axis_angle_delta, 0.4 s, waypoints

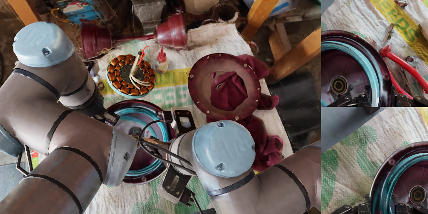R 330 1 86, 12 19 -97, 56 80 22, 36. L 436 147 86, -12 -13 -98, 56 81 -18, 36. Camera 243 56 714, 33 -9 -94, -12 -99 5

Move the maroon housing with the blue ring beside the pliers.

right position: 2.2 13.8 -0.1; rotation: 0.96 -0.09 -0.25 1.9; gripper: 0.0
left position: 2.3 13.7 0.7; rotation: 0.97 -0.24 0.00 1.9; gripper: 0.0
